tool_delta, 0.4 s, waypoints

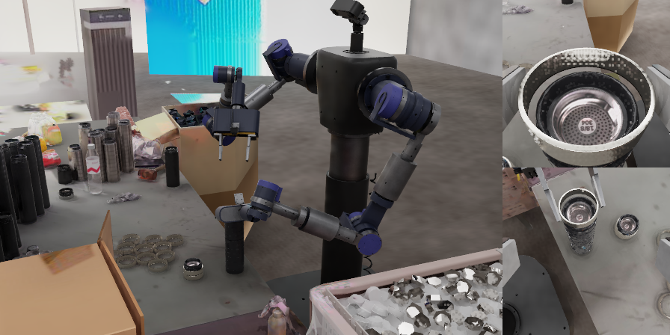R -59 605 1763, -6 79 -61, -100 -1 8, 83. L -57 752 1646, -24 37 90, 97 1 26, 68. Camera 974, 0 34 94, 100 0 0

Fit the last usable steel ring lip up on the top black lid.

R500500500500500500501 L496500502500501500495
